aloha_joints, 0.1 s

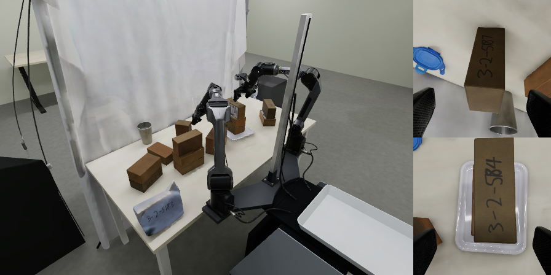R joints 14 82 -71 -11 57 27, 348 -245 260, 46 -2 -89, -14 -99 -5, 89. L joints -42 124 -112 28 67 99, 437 33 190, 49 14 -86, -48 87 -13, 88. Camera -414 759 815, 60 -57 -56, -69 -73 0
[-0.725, 2.164, -1.952, 0.487, 1.177, 1.732, 0.88, 0.236, 1.423, -1.239, -0.194, 1.002, 0.471, 0.90]

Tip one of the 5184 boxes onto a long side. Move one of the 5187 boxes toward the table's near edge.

[-0.699, 2.238, -2.041, 0.517, 1.203, 1.753, 0.89, 0.228, 1.442, -1.173, -0.290, 0.898, 0.509, 0.89]
